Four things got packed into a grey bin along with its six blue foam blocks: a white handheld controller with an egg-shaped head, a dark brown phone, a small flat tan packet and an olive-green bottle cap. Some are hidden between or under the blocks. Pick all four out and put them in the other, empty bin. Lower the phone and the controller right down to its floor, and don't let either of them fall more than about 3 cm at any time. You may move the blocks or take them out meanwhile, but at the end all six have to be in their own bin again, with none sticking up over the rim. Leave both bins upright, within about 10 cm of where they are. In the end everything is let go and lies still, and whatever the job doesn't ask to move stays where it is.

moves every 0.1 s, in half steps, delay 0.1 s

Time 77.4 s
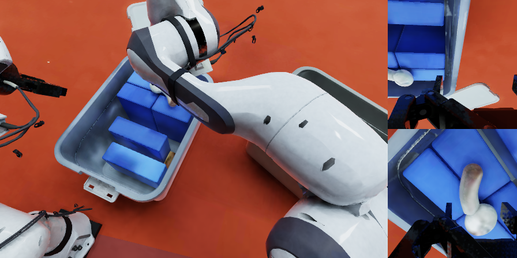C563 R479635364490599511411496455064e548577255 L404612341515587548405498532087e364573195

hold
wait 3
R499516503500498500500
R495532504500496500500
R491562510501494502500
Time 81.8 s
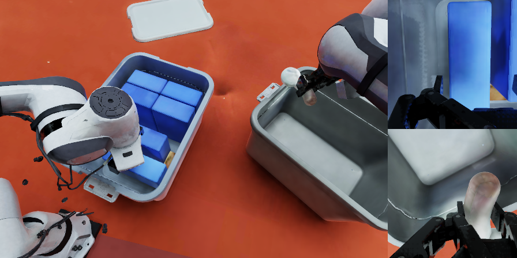C563 R588631351493599512404497472037e578551225 L446662310482598507540501592087e369547244

R599596490503506501490 L499508503
R564622495
R547630495
R523636500
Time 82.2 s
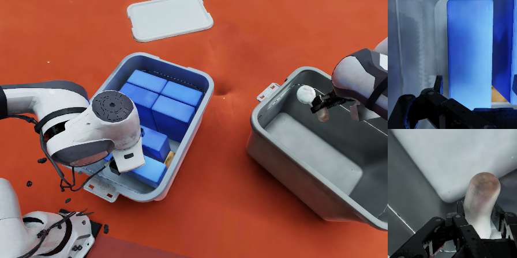C563 R606653349493599512403496475037e584554229 L446664310482598507540501592087e370546244

R511638502
R503640501
R503640501
R503628501
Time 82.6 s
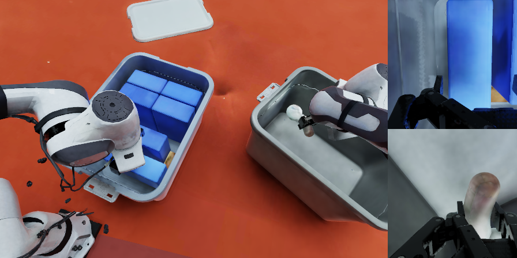C563 R608683349492599512403495475037e589561240 L446664310482598507540500592087e370546244

R503620503
R505588502
R505564502
R505534502
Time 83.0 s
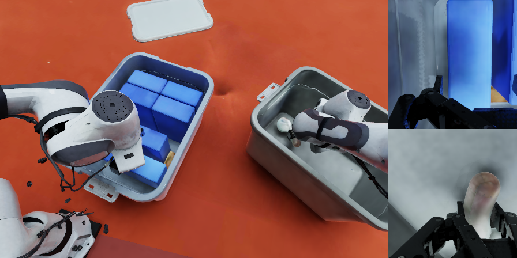C563 R608706349492599513403496475037e593571250 L446664310482598508540500592087e370546244

R503526501
R504512500
R504502499
R506496498499502498519
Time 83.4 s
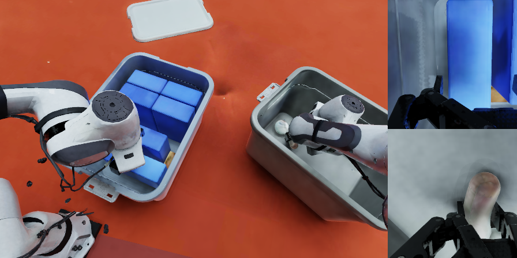C563 R608711349492599513403496475037e593574252 L446664310482598508540500592087e370546244

R503496497499502498519
R503498497500502500519
R504498499500502500511
R503500497
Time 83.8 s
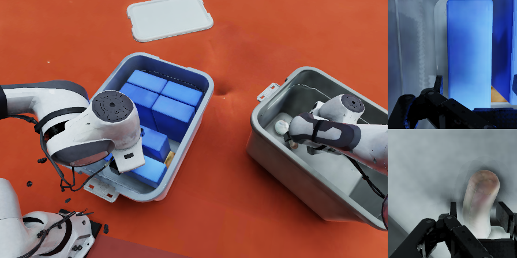C563 R608710349493599513403496475055e593574252 L446664310482598508540500592087e370546244

hold
hold
hold
hold
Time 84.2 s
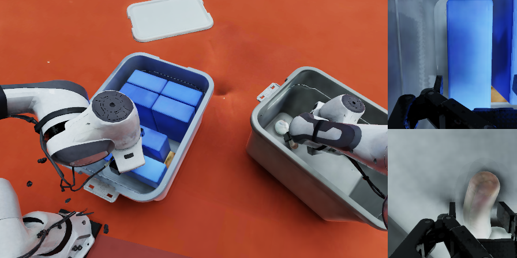C563 R608710349493599513403496476056e593573252 L446664310482598508540500592087e370546244

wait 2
L499516498
L499532498
L499562498
L501580502
L498574501
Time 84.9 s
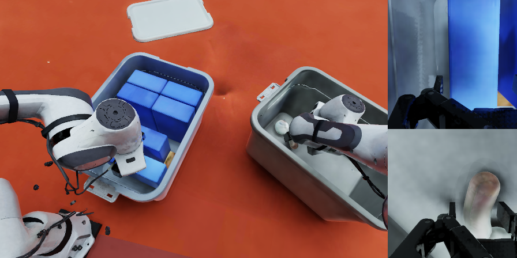C563 R608710349493599513403496476056e593573252 L445672310482598507540500592087e374545247

L501554502
L501532502
L501528502
L500516500500498500460
